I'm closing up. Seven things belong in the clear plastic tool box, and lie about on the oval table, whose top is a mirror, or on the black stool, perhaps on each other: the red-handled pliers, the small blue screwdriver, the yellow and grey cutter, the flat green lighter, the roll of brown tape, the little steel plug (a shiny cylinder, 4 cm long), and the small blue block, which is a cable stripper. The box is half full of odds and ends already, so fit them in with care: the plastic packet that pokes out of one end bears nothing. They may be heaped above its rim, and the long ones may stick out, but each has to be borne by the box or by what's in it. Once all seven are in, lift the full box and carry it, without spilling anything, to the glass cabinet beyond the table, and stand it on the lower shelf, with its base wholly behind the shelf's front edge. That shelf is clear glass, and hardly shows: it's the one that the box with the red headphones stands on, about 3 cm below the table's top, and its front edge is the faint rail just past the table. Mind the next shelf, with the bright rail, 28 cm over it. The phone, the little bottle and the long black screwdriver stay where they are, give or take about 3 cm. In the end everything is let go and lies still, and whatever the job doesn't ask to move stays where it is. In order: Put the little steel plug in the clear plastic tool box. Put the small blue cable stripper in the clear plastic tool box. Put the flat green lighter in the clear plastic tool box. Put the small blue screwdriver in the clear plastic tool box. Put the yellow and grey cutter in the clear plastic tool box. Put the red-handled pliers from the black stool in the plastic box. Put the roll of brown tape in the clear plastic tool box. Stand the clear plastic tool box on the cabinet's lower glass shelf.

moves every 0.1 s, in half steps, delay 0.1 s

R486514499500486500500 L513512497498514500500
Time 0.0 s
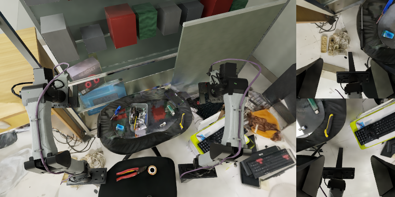C556 R581673364498588548600498508087 L406670355499586551600499503087

R473528499498474500500 L526522496498526500500
R459540498498460500494 L541534494496542501500
R445534498504446501494 L555534493500554500500
R438528499508440502492 L562528491504560499493
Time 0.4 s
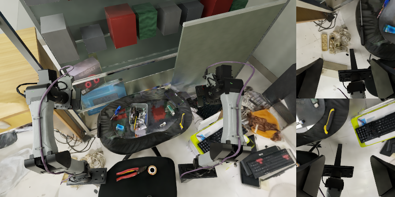C556 R578680363494591541599499516084 L408676355503589546600500493087

R438526499512438503500 L562526491507564498493
R438528501511436505494 L562526491507564498493
R438530501509436504500 L564528493505564497500
R435530502509436504494 L564530491503564497500
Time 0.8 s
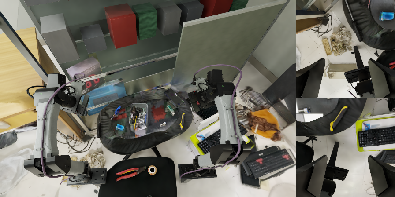C556 R571688362483592536591500542076 L416682353515590541594500466079

R434530500509436504500 L564530491503566497500
R435532498509436504494 L563530489503564497495
R436534498509436504500 L563532487505564497495
R436534498507436504494 L563532487503564497494
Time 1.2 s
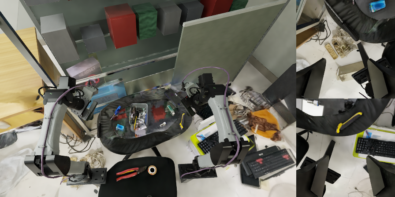C556 R563695362474592529576501565069 L424689352525591533581499441075

R436536498507436506495 L563532487503564497500
R436538498505436505493 L561530487503564497495
R436546498503436505500 L561536487501564496500
R436550498501436504494 L561540487499564496500
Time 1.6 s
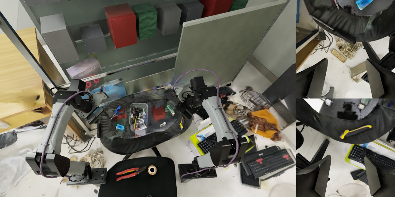C556 R555701361467592522554499584062 L432695351532592524560500420069

R436552498499436504500 L561542487499562496500
R436552498499438504494 L561546487497562497495
R435552496499438504500 L562546485497562497495
R436552492499438504494 L560546484497562497494
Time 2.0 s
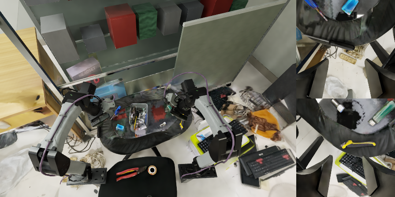C556 R548709361464593511529500596055 L440701350535592514535501406065

R436552490499436504500 L560546484497562497500
R438552491499438504494 L558546484494562499500
R441552489497438503500 L558546482494560499500
R455538491497454505500 L542534482495546497500
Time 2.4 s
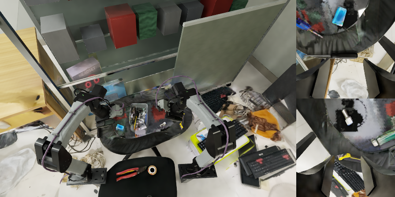C556 R540717361464593500501500600048 L447708349535593503506501400061

R460534488497458505500 L534530480495538497495
R462530486497462505500 L529524483495534497495
R461532484495462505500 L532524481493532496500
R465530483493468504500 L526524480491526496500
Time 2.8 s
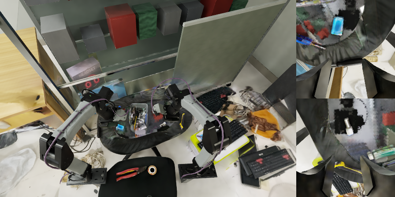C556 R535722362465594495482499598047 L452711349535594498488503401056

R471526482493472504493 L518516480491518496500
R473520483493474504493 L512512478491512496500
R473520483493476504495 L512508478491510496500
R473520483493476504500 L512508478491508496500
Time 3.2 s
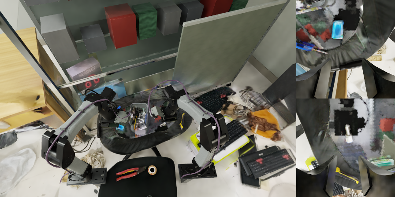C556 R532725362467594491472499596041 L454713349534594497482503402056

R473518483493478504500 L510508478489508495500
R473516483495478505500 L510508478489506495500
R477512484495482505500 L507508479490506498500
R483508485493486504500 L505506481492504498500
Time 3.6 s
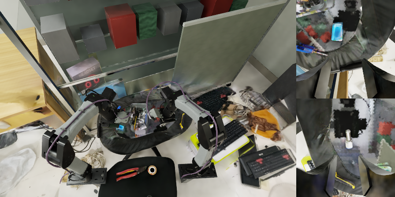C556 R530728361468594489464499593040 L455713349535593495480502402056

R487506484493490504500 L501502486494502500500
R487506484491492504500 L497500489
R487504484493492504500 L496500493
R487504484493492504500 L497500495
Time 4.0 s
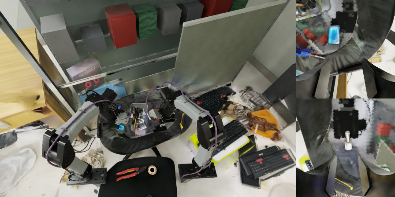C556 R529728361468594488462499593040 L455714347536593492478500402056

R489502485493494504500
R493500488493496502500
R499500489
R500498492
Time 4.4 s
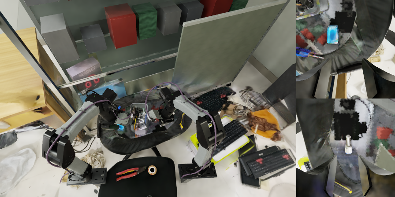C556 R528729361466593486460500592040 L455714347535593491478499402056

R502496492
R503496495
R503496497
R502496500
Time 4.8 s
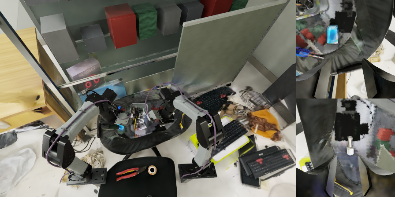C556 R528729360466593484459501591040 L455714347535593491478499402056

hold
hold
hold
hold
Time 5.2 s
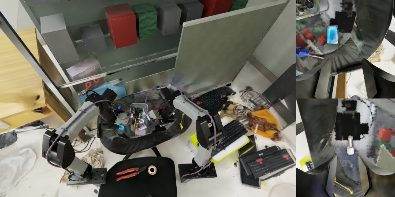C556 R528729359467593484459501591040 L455714347535593491478499402056

hold
R499524514504498501500
R493550527507496504500
R496566524507496504500
R500574516505496503500
R503558505504498501500
R503542505504498501500
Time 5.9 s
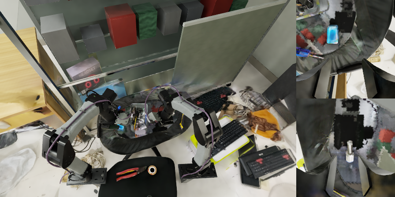C556 R528736360468593482457503590040 L455714347535593491478499402056

R502526507
R504520507
R504518507
R505518505
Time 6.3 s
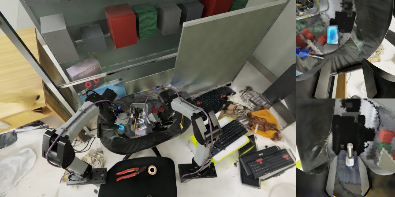C556 R527738360467593482457502590040 L455714347535593491478499402056

R505518505
R505518505
R503514505
R501510504
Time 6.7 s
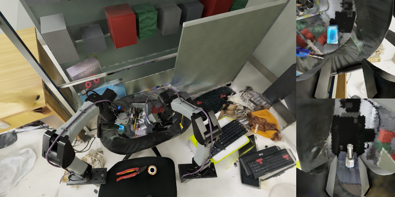C556 R527739360467593482456502590040 L455714347535593491478499402056

R504510501500500500460
R504510501500500500460
R505510495498502500479
R508510492497502497488
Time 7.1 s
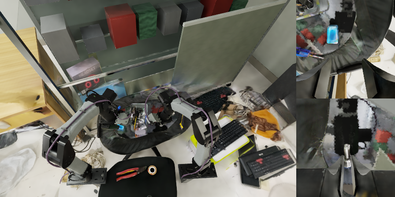C556 R527739362466593484456499590013 L455714347535593491478499402056

R508510492497502497488
R508510492497502497488
R508510492
R508510492
R508510492
R508510492
R508482492
R508456492
R508412492
R506370493
R480352505498502501490
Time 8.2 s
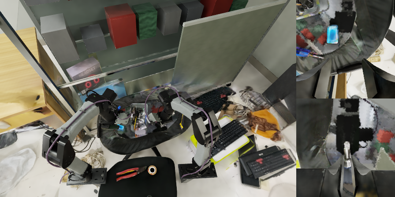C556 R527736361467593483456501590013 L455714347535593491478499402056

R460354504497502505490
R442394500490504506490
R430442493483504504490
R427482488477506502490
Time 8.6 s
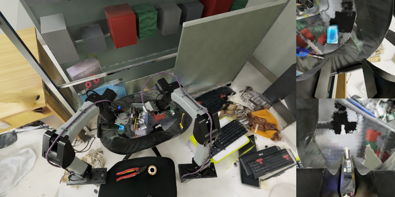C556 R519716369462592488456493589013 L455714347535593491478499402056

R426492492479508503490
R428480498484510506490
R434470502488508507490
R443470498490508508490
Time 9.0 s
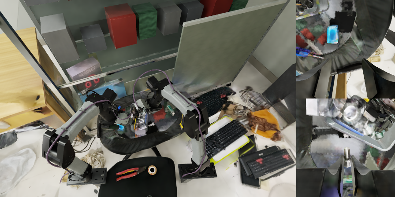C556 R507718371460590483456498590013 L455714347535593491478499402056

R463476491489508503490
R470480486489506503490
R472480487489506503490
R471480491491506504490
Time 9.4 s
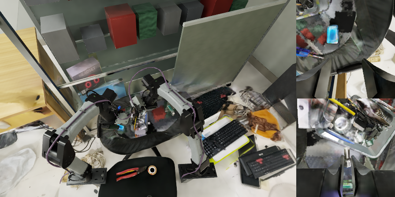C556 R501717374458589482457498590013 L455714347535593491478499402056

R474480489491504502490
R474480487491504502490
R477480486491504502490
R477480486491504502490
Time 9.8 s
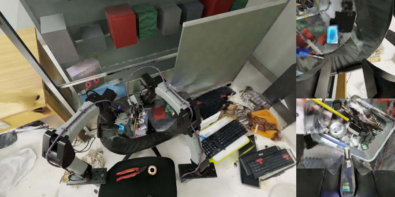C556 R497717375456588482458498591013 L455714347535593491478499402056

R479480486491504502490
R483482485491504502490
R490482481492504500490
R495482480492504500490
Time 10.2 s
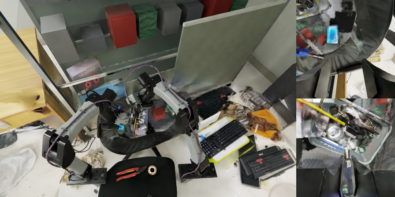C556 R495716376456588481458498591013 L455714347535593491478499402056

R494482482494504500490
R494482484494504500490
R494482484494504500490
R493484486
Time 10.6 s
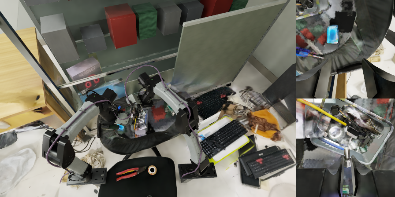C556 R495716375456587480459500591013 L455714347535593491478499402056

R497490489
R500496492
hold
hold
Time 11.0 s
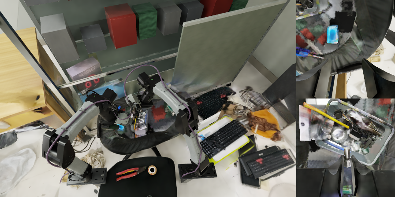C556 R494714373455587479460502592013 L455714347535593491478499402056

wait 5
R493520511505498503490
R485540517509498506490
R488556515507498506490
R489558512507498506490
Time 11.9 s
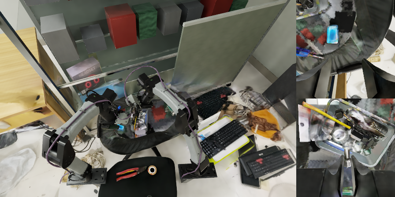C556 R495718373456587477460504592013 L455714347535593491478499402056

R488540514511500507490
R489530512511500507490
R489522512511498507490
R490518514512498509490
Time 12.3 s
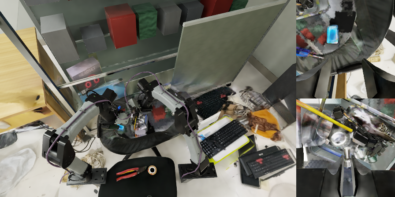C556 R495727372457587476460506592013 L455714347535593491478499402056

R493520511511500507490
R496522507509500506490
R497512505507500506490
R501506504507500504490
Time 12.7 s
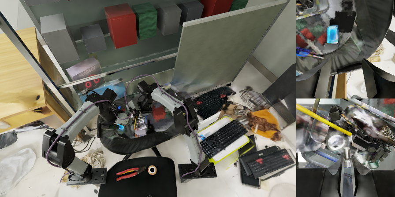C556 R494732372456587477460504591013 L455714347535593491478499402056

R503502503506500501490
R506500501
R508498502
R508498502
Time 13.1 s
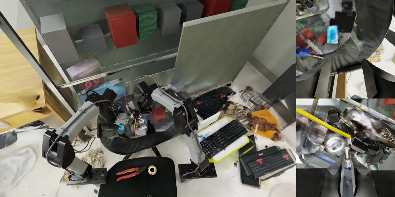C556 R493733372455586477460504591013 L455714347535593491478499402056

R508496502
R508498502
R508496502506500500514
R510494502504500499508
R510494502503500497506
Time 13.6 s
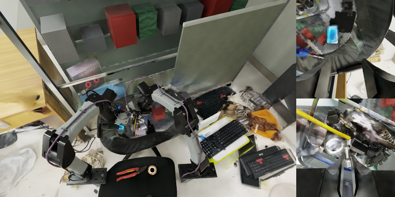C556 R493733372454586478459502591018 L455714347535593491478499402056

R510496502
R507494504
R508496502
R508496502
R508494502
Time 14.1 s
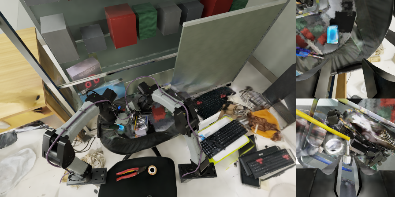C556 R493733372454586478459502591020 L455714347535593491478499402056

R506496501
R502466499 L506514510
R500436498 L512530517
R498436500 L512532517
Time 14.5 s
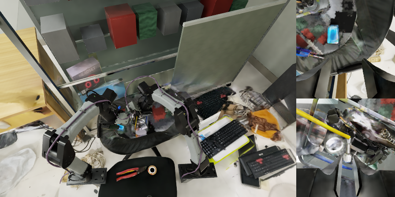C556 R495731372456587479460502591020 L455714347536593492478500402056

R499426504501504504500 L517548523
R506424500499510504500 L521556532
R508422502499512504500 L522558535
R518436509501528504500 L522558535
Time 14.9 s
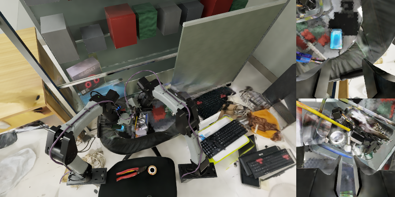C556 R495722373458588480460502592020 L457721350535593491478499403056

R533460517500542502500 L520554534
R546484522498554501506 L516538527
R546502530500558502506 L510524517
R537510540503560503506 L504514509
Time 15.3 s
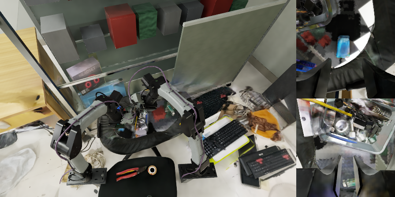C556 R503715372458590486477504597023 L460728354535593491478499402056

R529508547507560504500 L501510504
R526504552511560507505 L500510502
R528500552511560507500 L500510500
R529500555511560507505 L500508500
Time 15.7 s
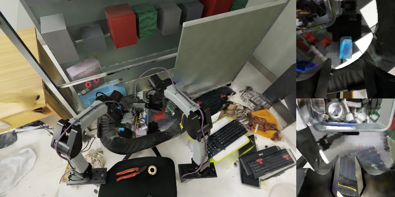C556 R512717374460592496504506600029 L461728355536593492478501402056

R531500555511562507500 L500508500
R532504553511562507500
R532504552511562507500
R534502554511560505505
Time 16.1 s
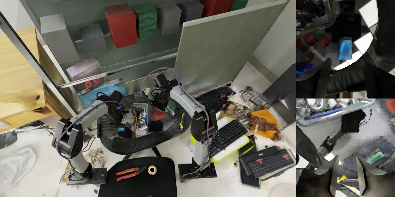C556 R521717377464593508532504595033 L461729355535593491478499402056

R533500556511560505505
R535500556511560505506
R538502553509562506500
R539504551509562506505
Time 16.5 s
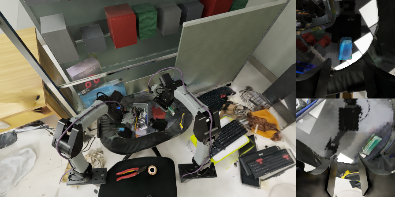C556 R529718380471594517557502582039 L461729355535593491478499402056

R541506552511562505500
R539516551511560505500
R537522551511554505500
R527522550511546507500
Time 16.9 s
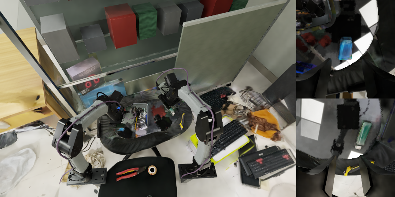C556 R537720383480595523577501563042 L461729355535593491478499402056

R515524547513534507500
R505528545515522508500
R500532539513516507500
R498526539513512507500
